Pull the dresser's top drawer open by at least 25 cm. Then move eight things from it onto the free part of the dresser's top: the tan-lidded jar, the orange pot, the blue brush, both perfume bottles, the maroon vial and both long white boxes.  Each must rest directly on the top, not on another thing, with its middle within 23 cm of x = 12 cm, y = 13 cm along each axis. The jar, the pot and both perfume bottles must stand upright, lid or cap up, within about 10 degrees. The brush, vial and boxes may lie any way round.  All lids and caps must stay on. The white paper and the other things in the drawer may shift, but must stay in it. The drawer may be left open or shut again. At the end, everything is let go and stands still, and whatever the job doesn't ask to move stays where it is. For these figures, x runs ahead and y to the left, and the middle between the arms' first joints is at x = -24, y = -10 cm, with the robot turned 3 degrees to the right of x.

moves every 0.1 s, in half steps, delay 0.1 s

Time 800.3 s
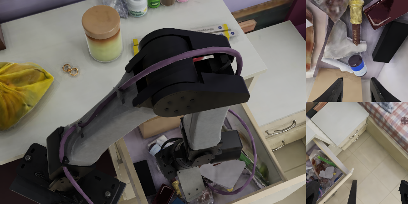C562 R605602317518588545592501461090 L514715323485596522414498450030

L515536487489502487500
L517528489491502486500
L518522493491502486500
L516518493491502488500
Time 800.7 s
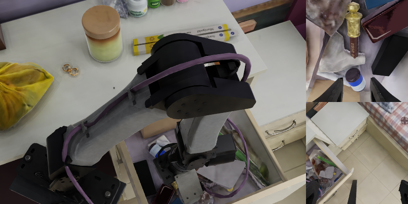C562 R605602317518588545592501461090 L513720321488598518414498449030

L514518493491502490500
L512518493493502490500
L512518493493502490500
L512512495496504492500
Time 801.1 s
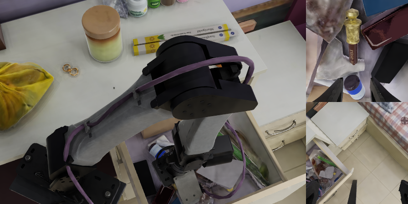C562 R605602317518588545592501461090 L513723320489598515414499449030

L514508497496504492500
L514502499496504494500
L514502499496502494500
L512502499498502494500
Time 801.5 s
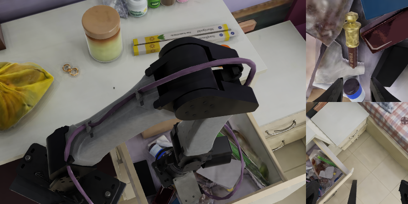C562 R605602317518588545592501461090 L513723320490598515414499449030

L512502499498502494500
L510502499
L506500500
hold
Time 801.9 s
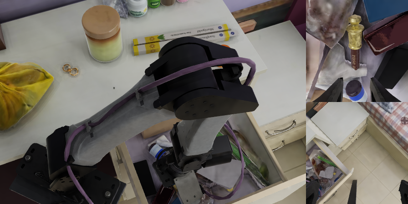C562 R605602317518588545592501461090 L515724320492599514414500450030

hold
hold
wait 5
L500516504
L500534506
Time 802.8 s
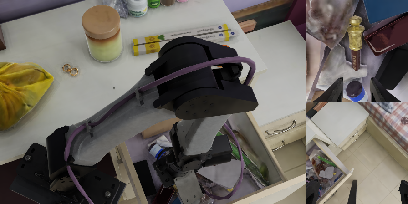C562 R605602317518588545592501461090 L515724320493599514413501450030

L500552508
L504560508
L511554509
L513548509
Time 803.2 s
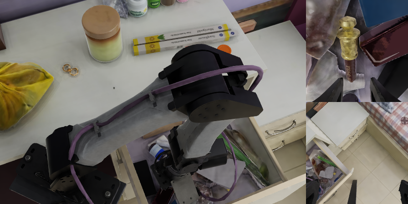C562 R605602317518588545592501461090 L513733321490599513414498449030

L512534507
L512526505
L510516503
L508512504
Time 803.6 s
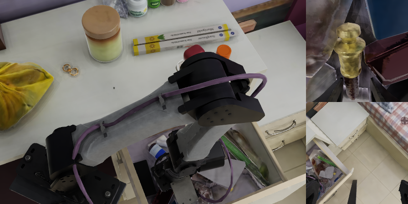C562 R605602317518588545592501461090 L514738321492599513414500449030

L504506502
L502504502
L502504502500502502495
L502504502500502500495
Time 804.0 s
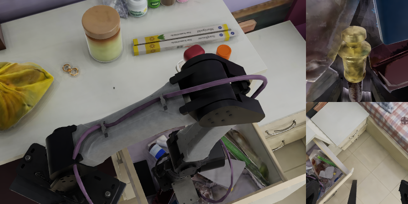C562 R605602317518588545592501461090 L514738321493599513414501450028

L500502502500500502492
L496500500500500502492
L498500500500500502492
L494500498500500502492
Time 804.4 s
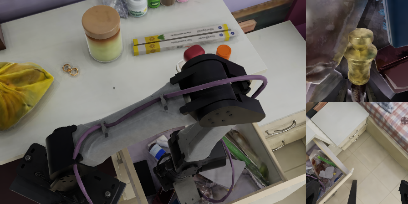C562 R605602317518588545592501461090 L515738322494599514413501450018

L496500498500500502492
L496500500500500502493
L498500500500500500495
L496500500500500502495
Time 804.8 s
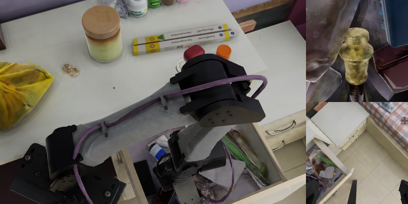C562 R605602317518588545592501461090 L515738322493599514413501450015

L498492500488500495506
L500484500475500487500
L500478500463500478500
L508472498456502470500
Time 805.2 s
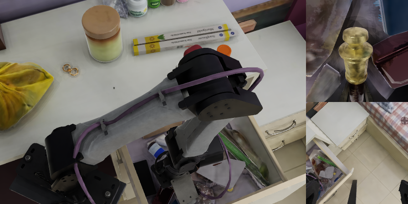C562 R605602317518588545592501461090 L512738323495600506415499448015

L521468489452506466500
L531464482452508462500
L548460457460510466500
L561454433466510470500
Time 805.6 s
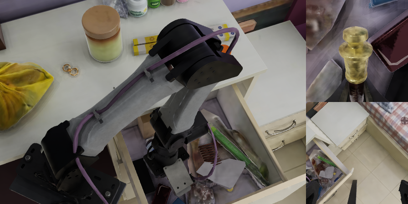C562 R605602317518588545592501461090 L512735323507599485416498446015

L562436429477510477500
L559422437485506483500
L550392461492484492500
L541374476496468500500
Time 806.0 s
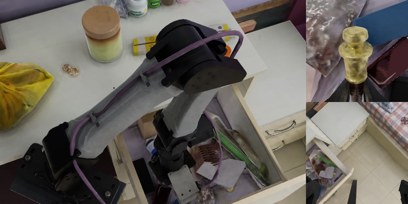C562 R605602317518588545592501461090 L518726314512597477413500451015

L527362489496454506500
L514366495497446512500
L498372504497442520500
L486376507497440524500
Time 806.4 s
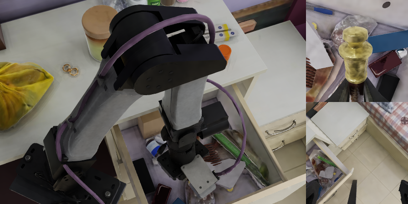C562 R605602317518588545592501461090 L523705314517597480425499433015

L480376507497442526500
L485374511497442526500
L485372511499440524500
L483370513499440524500
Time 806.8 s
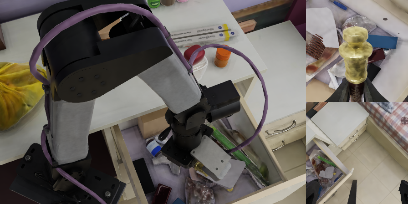C562 R605602317518588545592501461090 L523686316512598484446493416015

L477368513499440526500
L477368515499440526500
L469372526501440524500
L460374536501440524500
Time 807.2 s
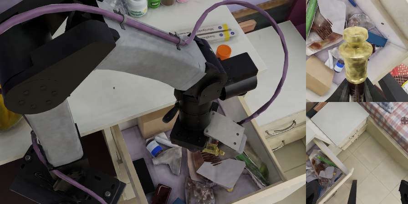C562 R605602317518588545592501461090 L522667319507599486471489405015

L461412526501456518500
L471446512501472512500
L480476497500486508500
L490482499502492502500
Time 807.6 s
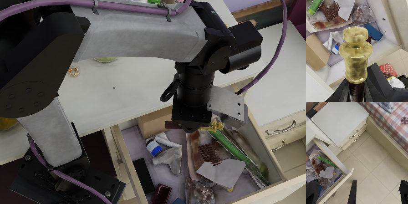C562 R605602317518588545592501461090 L517658322500599486489486402015

L500482502504494498500
L506482504506496496500
L508484506506498494500
L508486506506500494500
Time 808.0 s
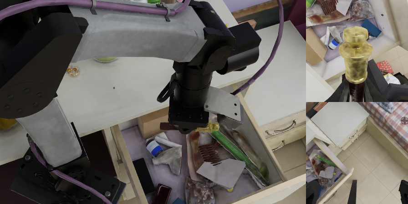C562 R605602317518588545592501461090 L517657322499599486492486401015

L508490504
L506496502
L504500502
hold
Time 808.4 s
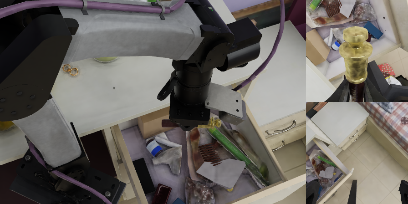C562 R605602317518588545592501461090 L517655323501599488492488401015

hold
L491498517500494502500
L480496533500486504500
L465492554500476508500
L452490569501468512500
L453492557501472512500
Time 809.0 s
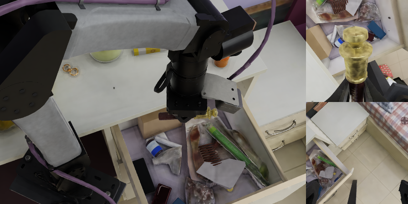C562 R605602317518588545592501461090 L514654330502599489504489401015

L451492557499474514500
L447496557497472516500
L451498553497474514500
L449500555497474516500
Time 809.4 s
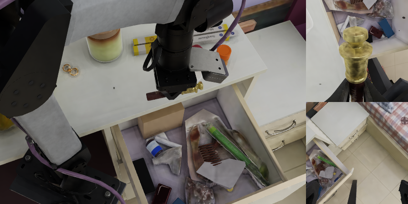C562 R605602317518588545592501461090 L507651340500600491521492403015

L445500555495472516500
L451500551495476516500
L449508555495472516500
L447514555495472516500
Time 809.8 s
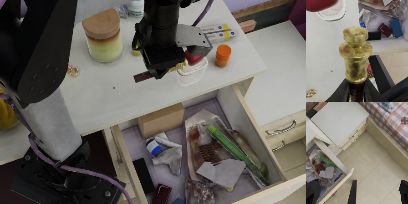C562 R605602317518588545592501461090 L501650350496600492535494406015

L450516549495474514500
L450534549495470516500
L456550544495468516500
L464550538495472514500
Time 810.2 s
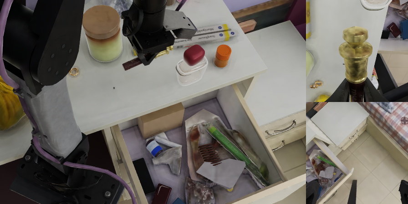C562 R605602317518588545592501461090 L494653358492599489549495413015

L474568529499470512500
L485574521503468512500
L491578513503470510500
L488580505499476510500
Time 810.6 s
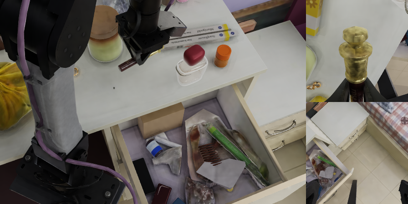C562 R605602317518588545592501461090 L492661362488599488561498421015

L490572503498484506500
L492564502498488504500
L490554499498492504500
L490548497498494504500
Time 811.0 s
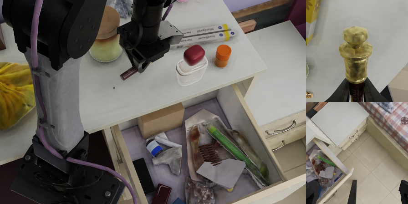C562 R605602317518588545592501461090 L492669363488599488566499424015

L488544495496496504500
L488542495496496504500
L488542493494496504500
L487534491494496504500
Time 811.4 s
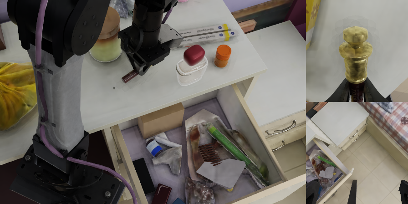C562 R605602317518588545592501461090 L492672363488599489566500425015

L485534491494498504500
L485534489494498504500
L485534487494498506500
L485532487492498506500
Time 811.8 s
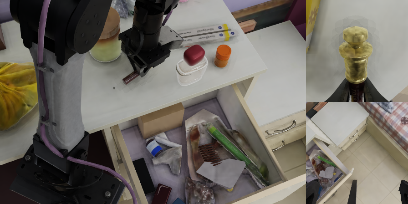C562 R605602317518588545592501461090 L492674363488599490566500425015

L485528487492498506500
L485524487494498504500
L485522487494498504500
L485520487494498504500
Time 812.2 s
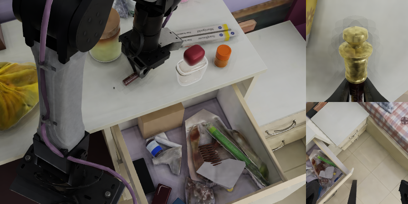C562 R605602317518588545592501461090 L492675363488599489566500425015

L485518487494498504521
L487516489494498504521
L490512493496498504514
L496508496
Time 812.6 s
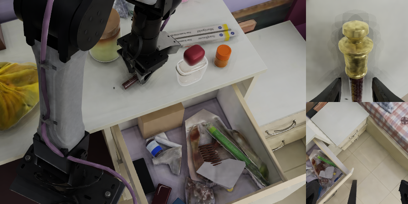C562 R605602317518588545592501461090 L491677362486598487567499426035

L498502500
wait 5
L500474500
L500448500
L506402494504498496500
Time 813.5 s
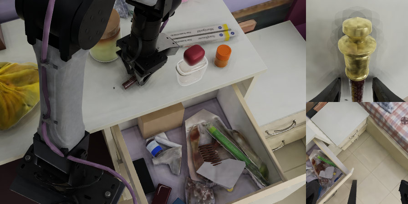C562 R605602317518588545592501461090 L490677361485598486567499426035

L511362489510496491500
L524374463511496489500
L535410434509496489500
L541452408502498492500
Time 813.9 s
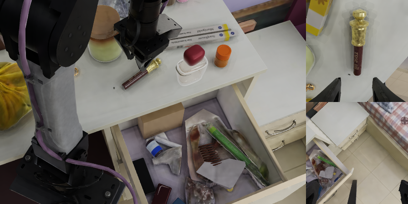C562 R605602317518588545592501461090 L493660361490599495569503427035

L528480420496498494500
L528492428497494490500
L534500430501492488500
L544506420503494486500
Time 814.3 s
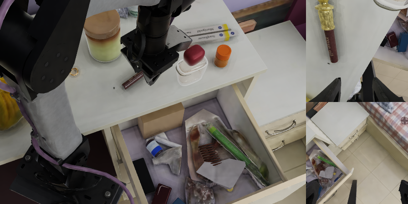C562 R605602317518588545592501461090 L496660348490599492569502428035

L547500437505496484500
L549504443505492482500
L551508441505490480500
L554512429505492480500
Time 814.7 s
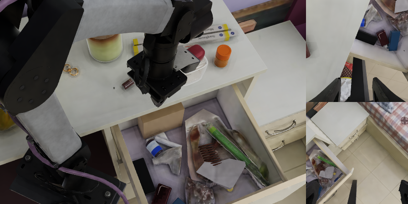C562 R605602317518588545592501461090 L501662337493600493569500428035

L547506443503494482500
L547510447503492480507
L549518443501490480507
L552526429501492480500
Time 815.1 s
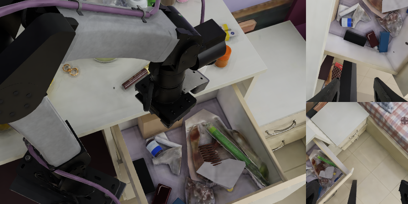C562 R605602317518588545592501461090 L506666327497600494570498429042

L549516443499494480500
L548522451499492478500
L548532453497490478500
L545548444497492478500
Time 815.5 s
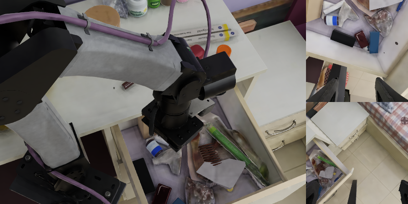C562 R605602317518588545592501461090 L510672318502600493571494430042

L542538454495496482500
L540546464495494482506
L540556468493494480506
L534570462493496480500
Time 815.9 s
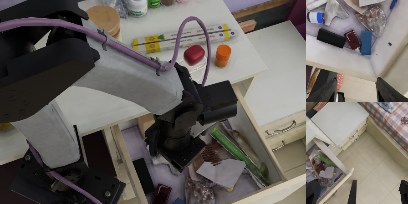C562 R605602317518588545592501461090 L513680311506599492572490432047

L532554466493498482500
L537554474495498480500
L541558480495498478500
L533574476495500482500
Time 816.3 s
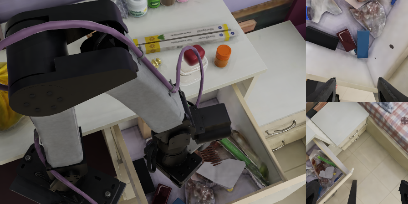C562 R605602317518588545592501461090 L513692307508599489573487433047

L529556480495502484500
L537556482497502482500
L541558482499502480500
L535572478499502484500
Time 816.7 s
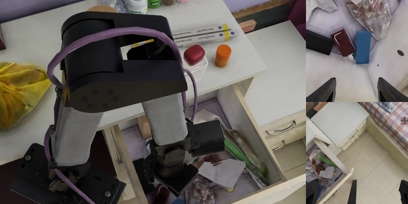C562 R605602317518588545592501461090 L513703304508599487574485434047

L527556481499502486500
L533546484499500482500
L537536488499502482500
L531536486499502484500
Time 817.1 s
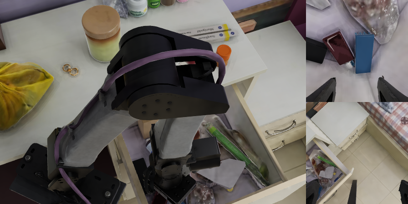C562 R605602317518588545592501461090 L512714302509599487573485434047

L527530487499502488500
L529524486499502488500
L530518490499502488500
L526514491499502490500
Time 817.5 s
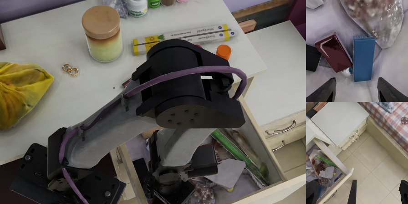C562 R605602317518588545592501461090 L513719301510599487573484434047

L520514491500502492500
L517514489500504492500
L515516489500504494500
L514510491500502494500
